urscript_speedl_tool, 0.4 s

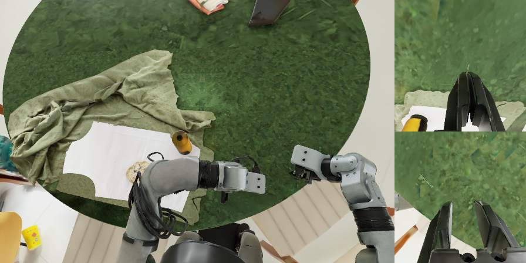R 225 642 122, -46 87 18, 39 2 92, 26. L 37 671 81, 1 100 0, -13 0 -99, 1. Camera 712, -9 93 36, 100 9 0

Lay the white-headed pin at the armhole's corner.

speedl(in_tool([0.000, 0.000, 0.000, 0.00, 0.00, 0.00]), a=5) # right
rq_move(174) # right
speedl(in_tool([-0.044, 0.001, -0.005, -0.04, 0.03, 0.02]), a=5) # left
rq_move(255) # left
